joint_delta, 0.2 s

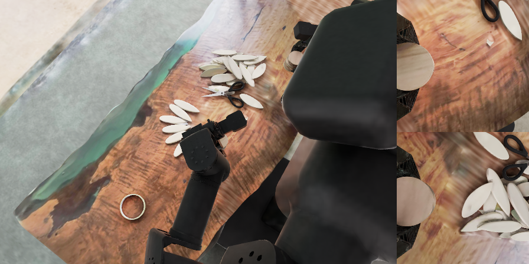R joints 53 -24 -29 -119 12 32 51, 130 -449 58, 27 17 -95, 55 -84 1, 56. L joints -27 29 -78 -112 -39 42 -72, 211 -26 58, -16 -25 -96, -84 55 0, 53. Camera 156 193 985, 14 -23 -96, -85 -53 0

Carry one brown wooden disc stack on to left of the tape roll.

R511459557471539470507459 L548580570447534541542459
